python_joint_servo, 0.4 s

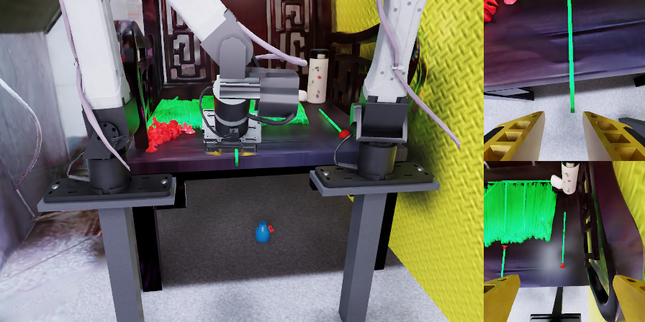R joints -14 76 98 -83 -6 -10, 274 -278 657, 50 -1 -87, -3 -100 -1, 94. L joints -96 85 36 -43 -40 -90, 89 20 378, 65 -4 -76, -10 -99 -3, 37. Camera -581 75 638, 92 -10 -39, -11 -99 0
right.servo_j([-0.240, 1.326, 1.709, -1.444, -0.103, -0.178])
right.gripper.move(0.094)
left.servo_j([-1.672, 1.490, 0.635, -0.749, -0.706, -1.567])
left.gripper.move(0.037)

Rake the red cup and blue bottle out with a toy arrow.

left.servo_j([-1.687, 1.532, 0.658, -0.740, -0.713, -1.603])
